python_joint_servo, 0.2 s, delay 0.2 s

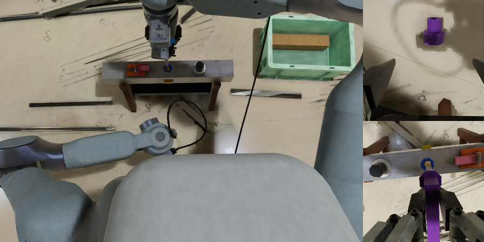R joints 49 85 -90 85 18 18 -66, 437 67 417, -2 1 -100, 4 100 1, 16. L joints 38 -50 55 -110 63 16 75, 205 108 93, 9 4 -100, -45 89 0, 90. Camera 101 26 1196, 16 0 -99, -2 -100 0
right.servo_j([0.856, 1.485, -1.567, 1.478, 0.321, 0.309, -1.146])
right.gripper.move(0.016)
left.servo_j([0.668, -0.873, 0.967, -1.914, 1.107, 0.276, 1.307])
left.gripper.move(0.090)

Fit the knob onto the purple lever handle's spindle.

right.servo_j([0.829, 1.473, -1.526, 1.494, 0.270, 0.317, -1.177])
right.gripper.move(0.000)
left.servo_j([0.646, -0.880, 1.007, -1.899, 1.081, 0.306, 1.291])
